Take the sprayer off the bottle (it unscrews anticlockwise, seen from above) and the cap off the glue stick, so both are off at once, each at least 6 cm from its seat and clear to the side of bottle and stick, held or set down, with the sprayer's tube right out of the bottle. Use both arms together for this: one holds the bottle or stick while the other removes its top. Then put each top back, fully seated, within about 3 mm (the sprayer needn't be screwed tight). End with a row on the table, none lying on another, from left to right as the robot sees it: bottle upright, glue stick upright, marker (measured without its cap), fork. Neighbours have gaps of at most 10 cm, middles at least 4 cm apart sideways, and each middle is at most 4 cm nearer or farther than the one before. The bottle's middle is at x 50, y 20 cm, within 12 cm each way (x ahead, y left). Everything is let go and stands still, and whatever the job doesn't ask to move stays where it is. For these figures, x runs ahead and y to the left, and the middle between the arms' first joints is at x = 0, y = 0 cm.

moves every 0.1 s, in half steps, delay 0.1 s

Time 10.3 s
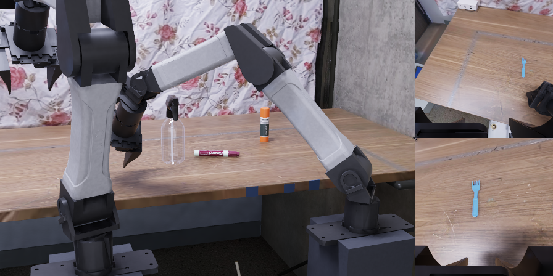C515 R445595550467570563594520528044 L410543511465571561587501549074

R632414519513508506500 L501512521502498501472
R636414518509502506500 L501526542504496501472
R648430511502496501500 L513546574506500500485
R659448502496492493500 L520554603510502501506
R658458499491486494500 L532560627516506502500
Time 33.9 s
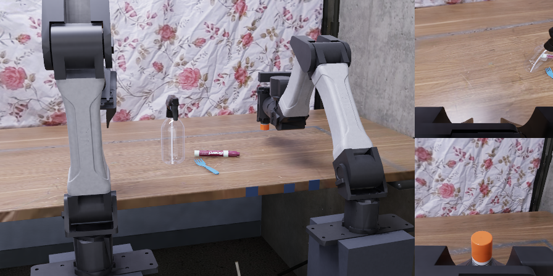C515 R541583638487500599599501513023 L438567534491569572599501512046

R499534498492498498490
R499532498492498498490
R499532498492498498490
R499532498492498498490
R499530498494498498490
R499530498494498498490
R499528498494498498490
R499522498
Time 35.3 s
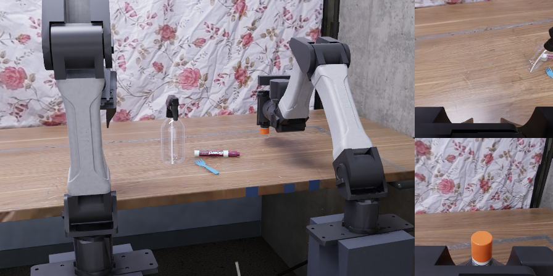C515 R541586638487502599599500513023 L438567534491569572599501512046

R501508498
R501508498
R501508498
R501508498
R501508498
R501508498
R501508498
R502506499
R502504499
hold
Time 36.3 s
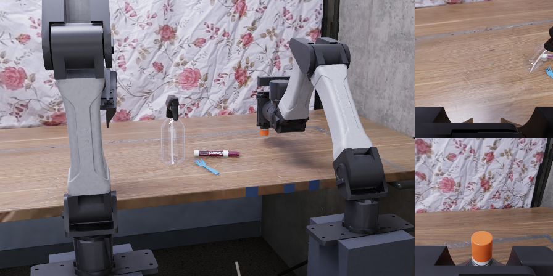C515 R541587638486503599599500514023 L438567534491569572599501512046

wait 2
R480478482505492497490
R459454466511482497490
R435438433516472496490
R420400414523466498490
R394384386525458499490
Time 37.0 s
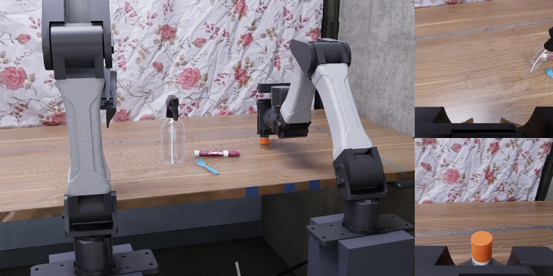C515 R539592631480508598598500520023 L438567534491569572599501512046

R380376376529452500490
R378374371532448503490
R383378373534448505490
R387388374533448507490
R388398372531450506490
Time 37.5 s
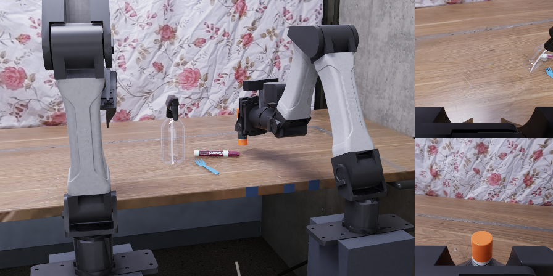C515 R519585604452508588588499548023 L438567534491569572599501512046

R389410368531450506490
R394418365531452506490
R397428362529454506490
R399434363529456506490
R386460370520452501490
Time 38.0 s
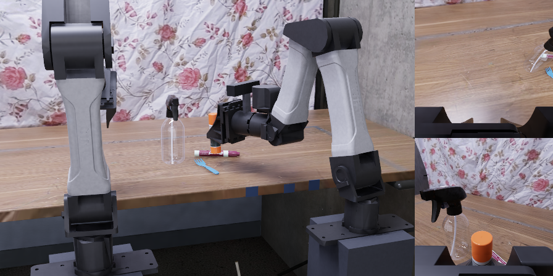C515 R499584576427506568568497573023 L438567534491569572599501512046

R377484380511450497490
R361484402502446501490 L510504501494524500500
R348486419491444502490 L520510501488546499500
R342484457489450503490 L528508512484576500500
R347482477487454503490 L532504525484596498500
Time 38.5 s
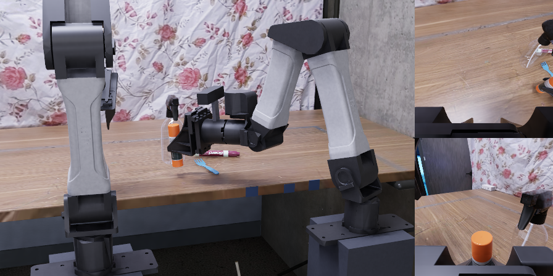C515 R473585555408508539539497592023 L438568533499571570600501500046

R377496495489464503490 L536498535488612497500
R401510504489472503490 L539498531493620494500
R439520504496482507490 L542500530498620491500
R460518504503488511490 L542504530501618488500
R476512498507494512490 L535506530505600489500
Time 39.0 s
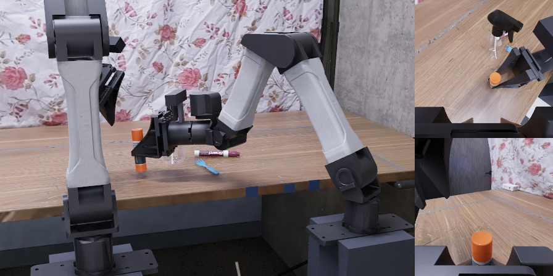C515 R454590556403510522522503597023 L441567543541575553580498440046

R479498502510496515490 L529508531508584492500
R485510500506498510490 L537526531510558494500
R488520499 L547544542511540497500
R490520497 L547556533502520499500
R490520497 L546562529496508501500
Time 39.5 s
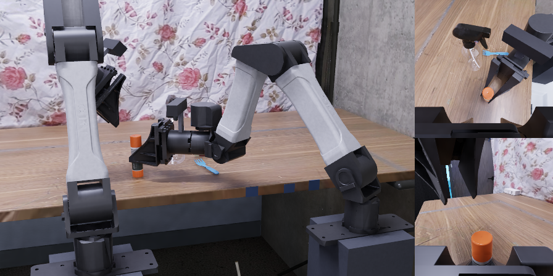C515 R453592556402502520520500598023 L445570550561571535550500413046

R495504503495502495490 L531550525
R498488506498504493490 L513538522
R498490506498504493490 L500514516501496502500
R497490503498502493490 L497498510503498503500
R495490503497502495490 L498500508
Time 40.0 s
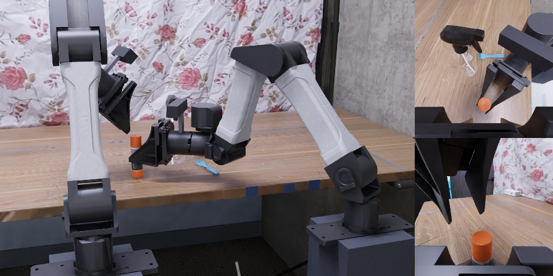C515 R453592556402501520520500598023 L450574552563571532546499411046

R496490501 L498500508
R494490500 L498500508
R494490500 L500500508
R496490501 L500500508
R496490501 L500500508
R496490501 L498500508
R496490501 L498500508
R496490501 L498500508
R495490503 L498500508
R497490503 L498500508
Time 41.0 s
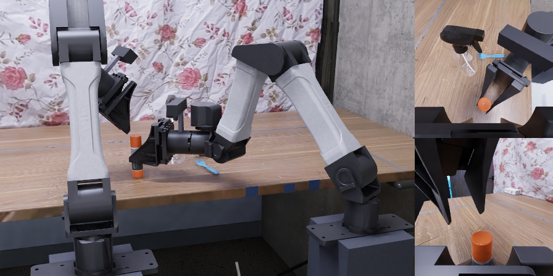C515 R453592556402503520520501598023 L450574552563571532546499411046

R496490505 L498500508
R496490505 L498500508
R496490505 L498500506
R496490505 L500500506
R497490503
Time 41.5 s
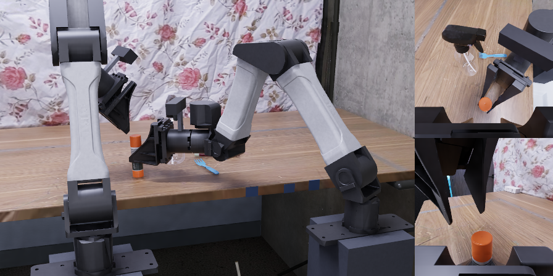C515 R453592556402504520520501598023 L450574552562571533547500412046

R496490505
R497490503
R497490503
R499494502502500501533 L503500497501502498500
R501500498500500500533 L502500494499502498500
R500498500501500502531 L502500494
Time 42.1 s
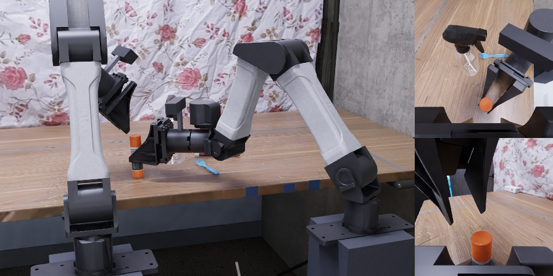C515 R453593556402506520520502598035 L450574553562571533547500412046

R498488501505500505510 L502500494
R498504501507502506500 L502500494
R496526501509502505500 L502500494
R496532501509504505500 L502500494
R496538499509504505500 L502500494
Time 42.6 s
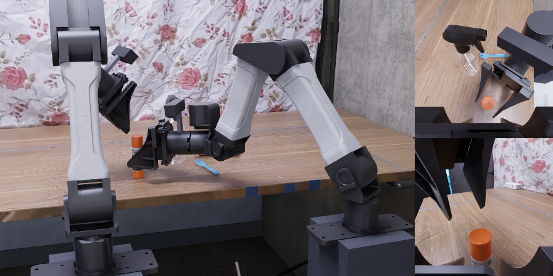C515 R453595556402508520520503598055 L450574553562571533547500412046

R494522498509502506500 L502500494
R494502500510502509500 L502500494
R493476502511500513500 L502500494
R493462504510500515500 L502500494
R493464502511500513500 L502500494
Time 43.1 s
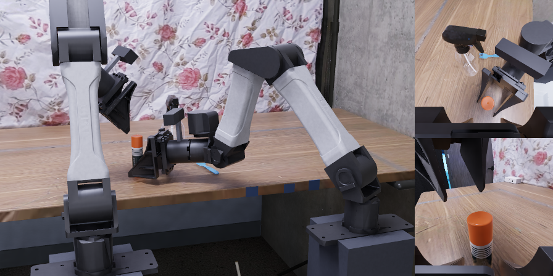C515 R453600556403511520521504598055 L450574552562571533547500412046

R493464502511500513500 L501500496
R493464502511500513500
R493464502511500513500
R493464502511500513500
R493464502511500513500
R493468502509500513500
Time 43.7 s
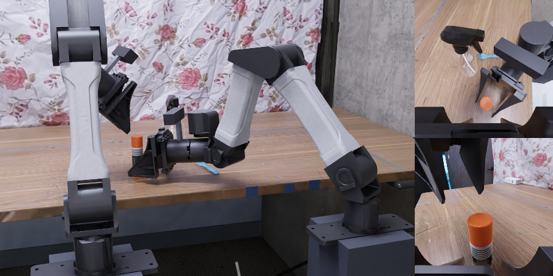C515 R453600556403510521521503598055 L450574552563571532546500411046

R496476501508500510500
R496480501506500508500
R496484499504500507500
R498486499505500505500
R498488499505500505500
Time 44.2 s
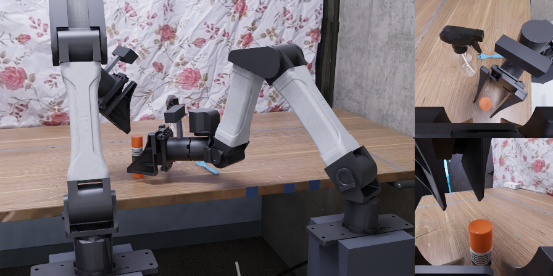C515 R453598556402507521521501598055 L450574552563571532546499411046

R498488499503500505500
R498488499503500505500
R498488499503500505500
R498488499503500505500
R498488499503500505500
R498490499
R498490499
R498490499
R498492499
R498492499
R498492499
R498492499
R498492499
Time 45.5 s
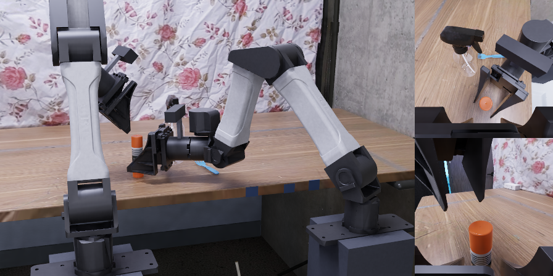C515 R453597556402506521521501598055 L450573552563571532546499411046

R498494499
R499496498
hold
hold
hold
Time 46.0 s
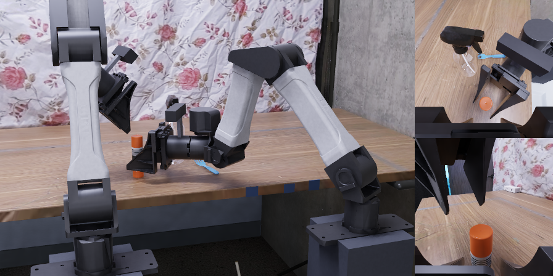C515 R452596556402504521521500598055 L450573552563571532546499411046

hold
L510522515499496502500
L518546532501494502500
L529560537501494502500
L540572536
L539566525
L530552519499496504500
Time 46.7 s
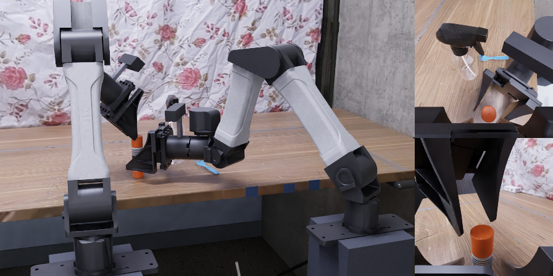C515 R452596556402504521521500598055 L455580555564570532546499411046

L514536516500496506500
L505526514500496506500
L501512504501498504500
L501500498503500503500
hold
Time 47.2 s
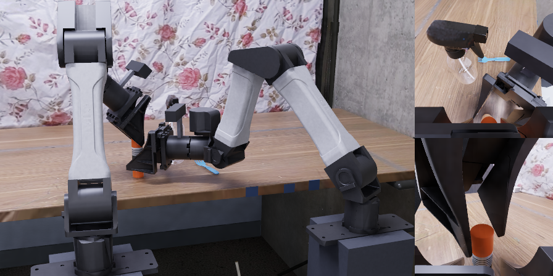C515 R452596556402504521521500598055 L458583557563570532546499411046

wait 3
R500500500500500500460 L501500498
R500500500500500500460 L499496502501500502500
R500500500500500500460 L498490506503500503460
R500500500500500500477 L498488506503500503460
R500500500500500500477 L498488506503500503469
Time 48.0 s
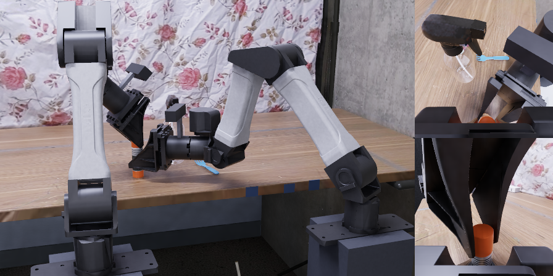C515 R452596556402504521521500598024 L458584556563571531546498411027

R500500500500500500478 L499488504504500501478
L499488504504500501478
L499488504504500501478
L499488504
L501488504
R511546491489500487490 L503472511509500498490
R523592484478500473490 L507454519516502496490
R537634471467500460490 L513420522524504494490
R553676456456500447490 L516384525533504492490
R572716441447500436490 L519362528540506490490
R591754425436500422490 L525342532544508489490
R604774414430500415490 L528318533551510487490
R617794405424500407490 L532294536556510484490
R619796406424502407490 L533288532556510484490
R619798406424500407490 L534284528554510484490
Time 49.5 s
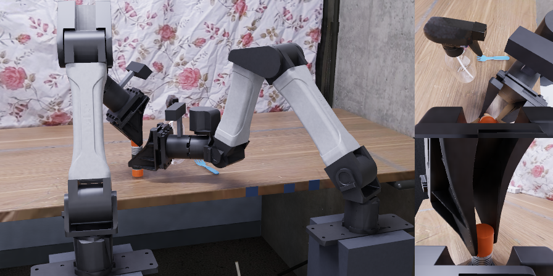C515 R452595556402503521521500598024 L457583556563571531546498411023

R598766423435500420490 L529296522547508486490
R576732442446500431490 L525310515541506488490
R549674464462500450490 L520334512532504490490
R523616485480500468490 L515360506523502492490
R514586494488500476490 L510390501514498494490
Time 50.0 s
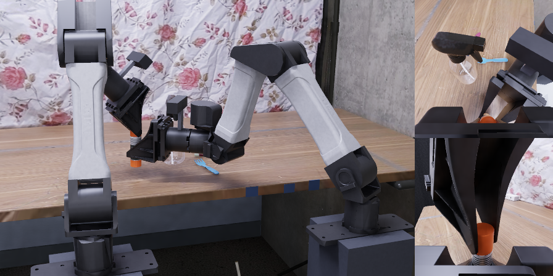C515 R451588556402496521521499598024 L457576556562572531545500411023

R506562500494500484490 L505424495505496495490
R509580496492500477490 L505452497502496494490
R509586496490500476490 L506470502498496491490
R509590496488500474490 L506470502498496491490
R511590497488500474490 L508470502500496492490
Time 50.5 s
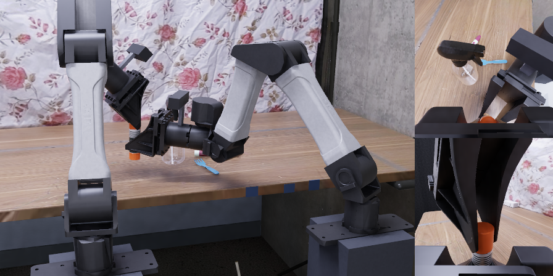C515 R451584557403491521521498598024 L457573556561573531544501410023

R511590497488500474490 L508472502500496492490
R511592497488500474490 L508472502498496491490
R511592497488500474490 L508472502498496491490
R511592497488500474490 L510472503498496491490
R509592496488500474490 L510472503500496492490
R509592496488500474490 L508472502500496492490
R509590496488500474490 L508472502498496491490
R511590497488500474490 L508472502498496491490
R509592496488500474490 L510474503498496491490
R511592497488500474490 L508472502500496492490
R509592496488500474490 L508472502500496492490
R500500500500500500490 L500500500500500500490
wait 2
R500504500
R500504500501500498526 L498498501
R500502500501500498526 L496498505502498501490
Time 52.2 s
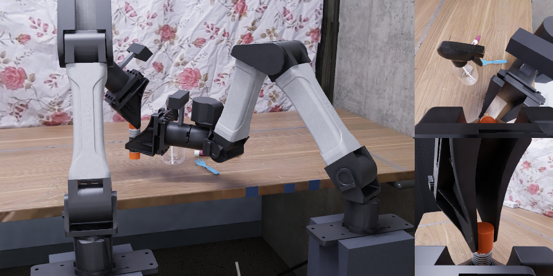C515 R451584557403491521521498598024 L457572556561573531544501410023

R505546495495498488524 L502504509506498500490
R509586488492496477500 L506510514510498501490
R515602492489496472500 L505526512508498502490
R518608496488498470500 L501530511507496504490
R513588497490498476500 L501526513509498505490
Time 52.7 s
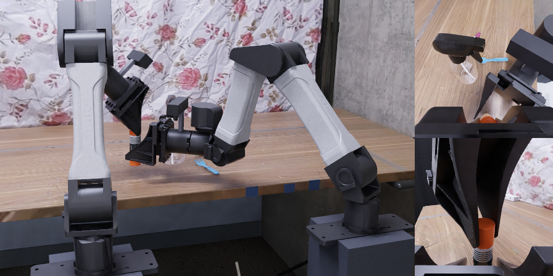C515 R452592556402499521521499598048 L457577556561573531544501410023

R511564499493498481500 L503526513507498504490
R505542497495498488500 L504538509501498502490
R502528499498498493500 L506554508496498501490
R502520499499498496460 L505546504
R502518501499498496460 L504538501
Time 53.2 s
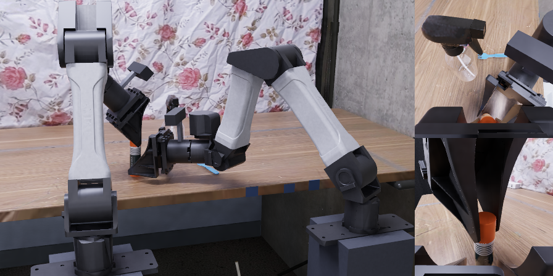C515 R453599555402507521521501598041 L457584557561573532545501411023

R497496503499498502467 L504534501494500500490
R491474502502498507477 L502534501494500500490
R491476502502498507477 L504534499494500500526
R493476502502498507477 L504532499494500500526
R492476500502498507490 L505494497498496493525
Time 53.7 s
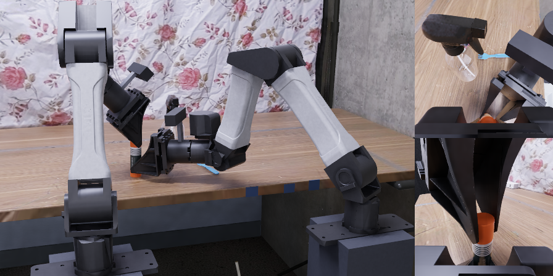C515 R453599556403507523523500597024 L457584557561573532546501411034

R492476500502496507490 L505456495500494484500
R492476500502496507490 L507456496500494485500
R492476500502496507490 L507460496501496488500
R491476502502498507490 L502480499501498496500
R491476502502498507490 L500498500500502500500
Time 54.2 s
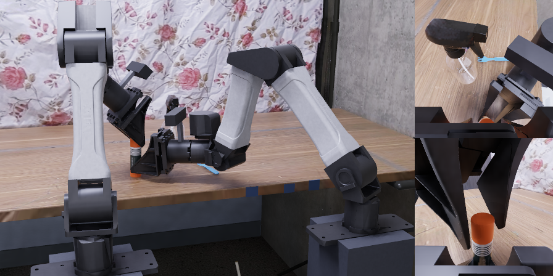C515 R453599556403507523523500597024 L458583557563570532547499412048

R493478502502498507490
R493478502502498507490
R491478502502498507490
R491476502502498507490
R493478502502498507490
R491476502502498507490
R493476502502498507490
R493476502502498507490
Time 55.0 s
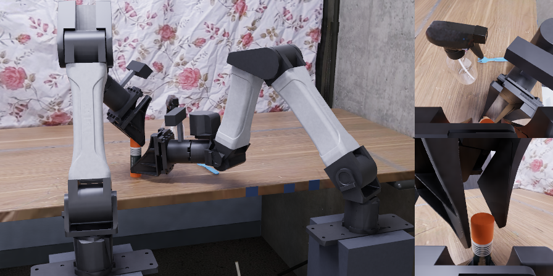C515 R453599556403507523523500597024 L458583557563570532546499411048

R493476502502498507490
R493478502502498507490
R491476502502498507490
R493476502502498507490
R493478502502498507490
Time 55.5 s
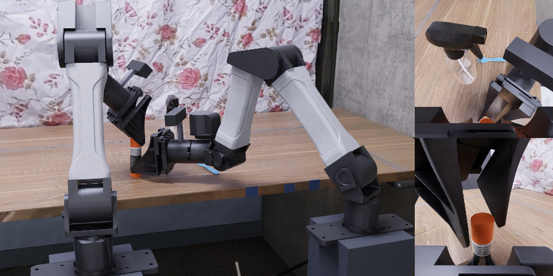C515 R453599556403507523523500597024 L458582557563570532546499411048

R496492499499498502490 L499502502500498500460
R501508498497498497490 L498502501500498500460
R503518497493500494490 L498502501500498500466
R505528495492500492490 L500502500500500500478
R521578483479500478490 L506480510507500496478
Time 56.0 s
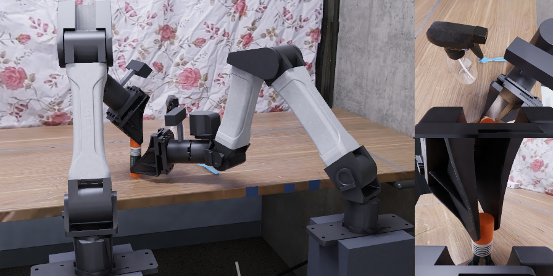C515 R453599556403507522522500598024 L458582557563570532546499411023

R535626470467500462490 L510458517516502494478
R558676454454500448490 L517430521522504489490
R580724435442500432490 L522404527528506487490
R607768411429500417490 L527372530540508484490
R634808389417502403490 L532340534548510482490
R663840366406502387490 L536326537555512480490
R690872344395502374490 L539328538559514483490
